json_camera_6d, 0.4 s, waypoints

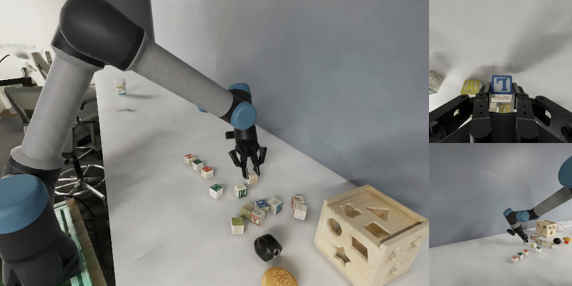R 122 100 807, 13 98 -12, 96 -9 28, 28. Camera 495, 0 -89 -45
{"arm": {"position": [0.122, 0.100, 0.807], "rotation": [-0.263, 0.149, 0.953, 0.957, -0.088, 0.277], "gripper": 0.028}}

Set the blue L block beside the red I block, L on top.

{"arm": {"position": [0.106, 0.054, 0.798], "rotation": [-0.431, -0.323, 0.843, 0.891, -0.009, 0.453], "gripper": 0.000}}
